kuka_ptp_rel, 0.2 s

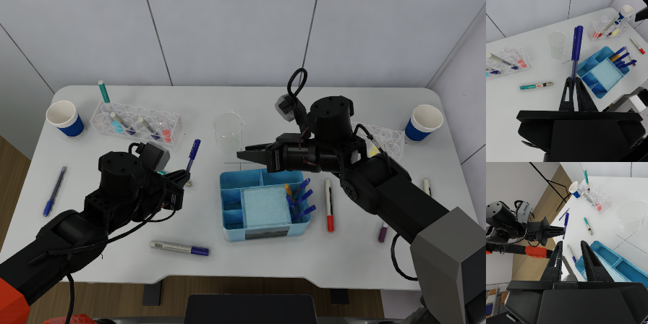R joints 31 106 -84 9 39 25, 319 -4 270, 25 89 -37, 65 -44 -62, 30. L joints -31 86 -56 3 -6 -6, 301 126 202, 69 -50 -52, -52 -84 13, 7. Camera 5 -5 853, 45 1 -89, 1 -100 -1

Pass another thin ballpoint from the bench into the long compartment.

R: PTP_REL {A1 0.19, A2 2.36, A3 -4.99, A4 3.13, A5 1.57, A6 -0.16}
R: GRIP(30.6)
L: PTP_REL {A1 -1.71, A2 0.04, A3 -0.09, A4 -1.37, A5 0.69, A6 0.27}
L: GRIP(0.0)
